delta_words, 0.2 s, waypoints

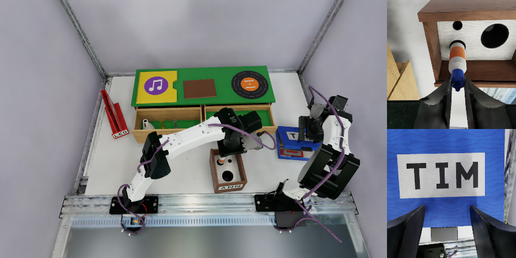R 474 847 426, 7 94 34, 99 -3 -11, 62. L 103 799 341, 16 99 3, 11 1 -99, 17. Camera 956, -2 87 50, 100 2 0

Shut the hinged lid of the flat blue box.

R left 3 down 25 near 13 tipaway 1 ccw 1 tipleft 1 open 1 L right 0 close 17
